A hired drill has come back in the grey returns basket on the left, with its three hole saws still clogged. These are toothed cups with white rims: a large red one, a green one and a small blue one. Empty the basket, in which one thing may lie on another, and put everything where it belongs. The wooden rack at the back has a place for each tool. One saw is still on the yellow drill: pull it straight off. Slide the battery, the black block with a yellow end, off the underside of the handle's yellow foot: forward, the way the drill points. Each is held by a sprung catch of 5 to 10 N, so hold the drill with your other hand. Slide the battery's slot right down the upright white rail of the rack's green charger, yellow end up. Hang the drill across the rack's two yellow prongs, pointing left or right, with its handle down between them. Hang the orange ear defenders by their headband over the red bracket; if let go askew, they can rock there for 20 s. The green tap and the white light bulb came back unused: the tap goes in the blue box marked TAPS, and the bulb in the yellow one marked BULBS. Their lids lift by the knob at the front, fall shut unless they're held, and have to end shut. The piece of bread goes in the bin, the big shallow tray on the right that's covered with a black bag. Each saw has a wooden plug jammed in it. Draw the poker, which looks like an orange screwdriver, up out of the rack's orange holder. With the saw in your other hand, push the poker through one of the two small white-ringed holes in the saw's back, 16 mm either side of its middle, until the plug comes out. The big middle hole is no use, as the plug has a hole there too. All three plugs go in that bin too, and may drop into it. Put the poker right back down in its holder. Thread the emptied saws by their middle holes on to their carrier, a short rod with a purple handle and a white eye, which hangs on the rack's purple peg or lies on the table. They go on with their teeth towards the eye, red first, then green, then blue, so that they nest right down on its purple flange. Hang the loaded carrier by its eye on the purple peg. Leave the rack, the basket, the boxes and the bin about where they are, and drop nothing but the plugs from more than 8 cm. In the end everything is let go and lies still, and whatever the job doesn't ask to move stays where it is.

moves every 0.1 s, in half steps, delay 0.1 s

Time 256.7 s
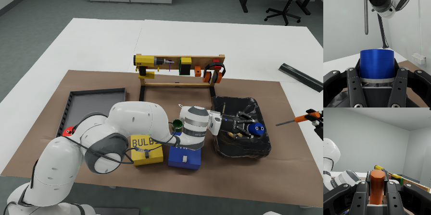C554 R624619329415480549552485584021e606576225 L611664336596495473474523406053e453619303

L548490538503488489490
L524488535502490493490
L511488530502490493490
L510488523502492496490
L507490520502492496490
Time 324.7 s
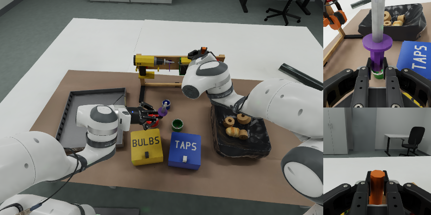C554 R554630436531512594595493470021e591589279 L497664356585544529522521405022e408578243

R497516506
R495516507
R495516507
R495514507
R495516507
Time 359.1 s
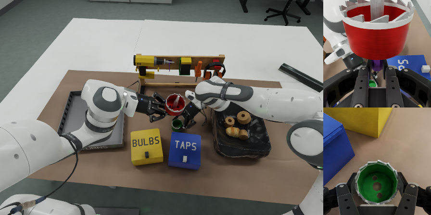C554 R518710368439571465451500587066e609605298 L509648351588548505496518402022e407577246

hold
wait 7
R501480501
R501460501
R501418501
R501382499
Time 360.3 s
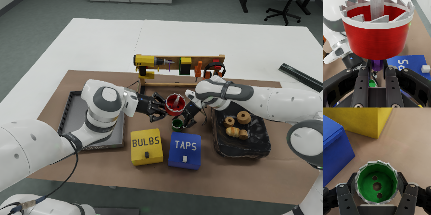C554 R518707369439571465451501587066e609603297 L509648351588548505496518402022e407577246

R507348496509496498490
R512328492514494498490
R519316488521492497490
R525314486529490496490
R529314485533490495490
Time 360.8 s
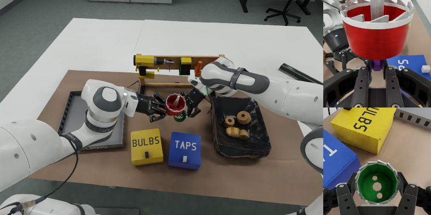C554 R521677369442575468447495584066e607593286 L509648351588548505496518402022e407577246

R531316483534486496490
R532318482534484496490
R531318483534482496490
R528320477530482497490
R526320472528482499490
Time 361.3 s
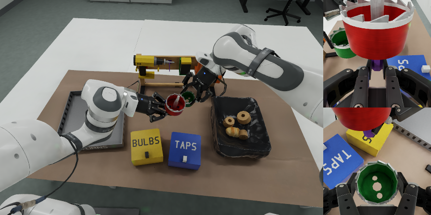C554 R527642367449583479440483578066e602582269 L509648351588548505496518402022e407577246

R522326459521482500490
R521332449514482501490
R515330430507480502490
R511326417500478503490
R495350405488478508490
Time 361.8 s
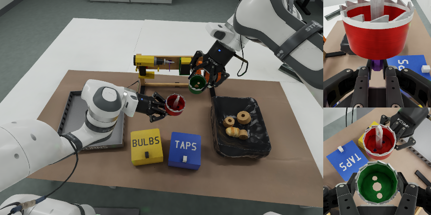C554 R532610356455587479430480569066e599580261 L509648351588548505496518402022e407577246

R480376400480478510490
R436430417475470517490
R397470434473462524490
R386512469477462526490
R391536493483466526490
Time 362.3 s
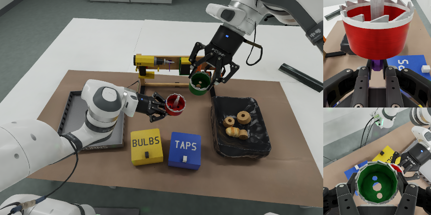C554 R523596339456581462420484557066e599581265 L509648351588548505496518402022e407577246

R427538512489478521490
R455534522496488514490
R475518520502494509490
R484508515505496506490
R485502511508496506490
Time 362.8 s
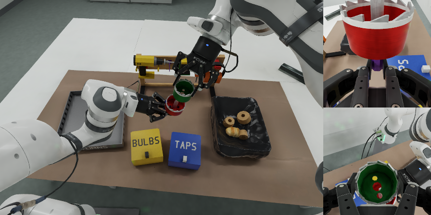C554 R516602339454574451417483553066e600584273 L509648351588548505496518402022e407577246

R484500509510496505490
R484500509510496505490
R485500511510496505490
R488502508506496503490
R494502505
R497502503
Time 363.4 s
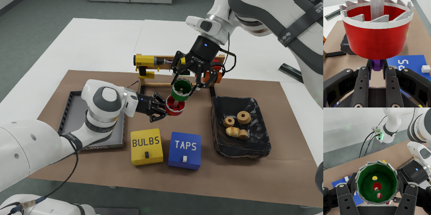C554 R514602340454575453416480551066e600584273 L509648351588548505496518402022e407577246

R498500504
hold
hold
hold
hold
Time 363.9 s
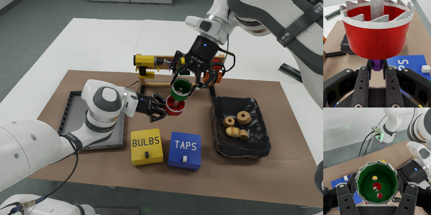C554 R514603341454575453416479550066e600585274 L509648351588548505496518402022e407577246

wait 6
R502506496500502500490
R502510496
R502516496
R502520496501502501490
R500524497
R501524499
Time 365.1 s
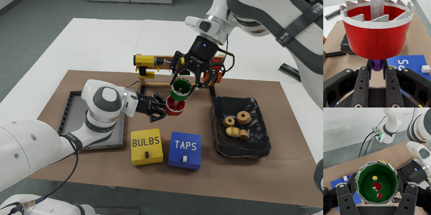C554 R513603341454575453416480550066e600585274 L509648351588548505496518402022e407577246

R501524499
R503522500
R504522499
R504520499
R504520499
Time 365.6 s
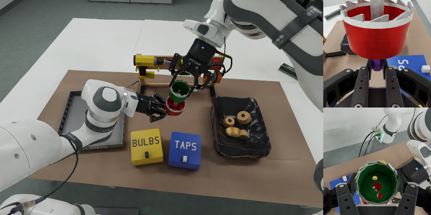C554 R513606341454575452416480550066e600585274 L509648351588548505496518402022e407577246

R504518499
R507518499
R507518499
R507520499
R507520499
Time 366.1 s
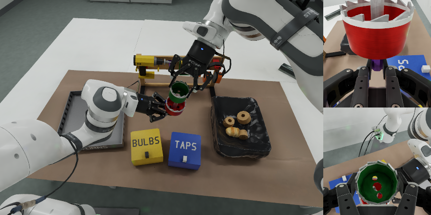C554 R513607342453574452416480550066e600585274 L509648351588548505496518402022e407577246

R506520497
R506518497
R506518497
R506518497
R506518497
R506518497
R506518497
R506518497
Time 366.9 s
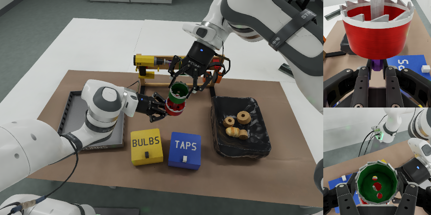C554 R513608342453575452416479550066e600585274 L509649351588548505496518402022e407577246

R504516496
R505516493
R500516492
R496514493
R496512496
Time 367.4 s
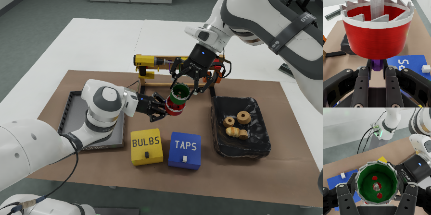C554 R514611342453576455417478551066e600583271 L509648351588548505496518402022e407577246

R494510497
R496508498
R494508497
R494504497
R494502497
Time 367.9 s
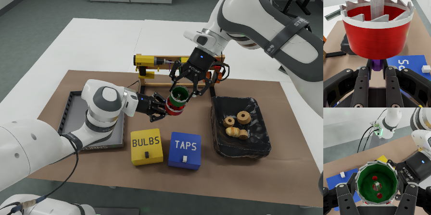C554 R513614343453576455417478551066e600583270 L509648351588548505496518402022e407577246

R496498496
R496494496
R496492496
R496492496
R495492494
R496492496
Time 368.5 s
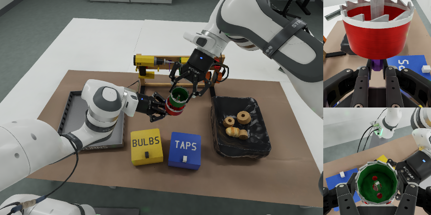C554 R513614343452575455417478551066e600583270 L509648351588548505496518402022e407577246

R496494496
R496494496
R499494496
R499494496
R499494496
R499494496
R497494497
R497496497
R499496499
R499498499
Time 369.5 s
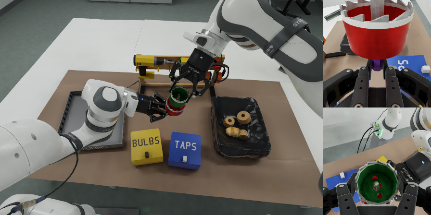C554 R513614342452575455417478551066e600583270 L510648351588548505495518402022e407577246

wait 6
R499508501
R498512504500500500490
R497524506
R497536508
R494550511
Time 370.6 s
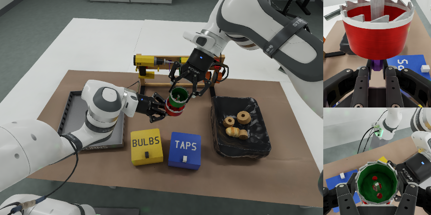C554 R513614342453575454416478550066e600583270 L509649351588548505496518402022e407577246

R491562514 L500496503
R491566514 L500496503
R492564515 L501496501
R496556514507500502490 L500496500
R499548514508500500490 L500496500
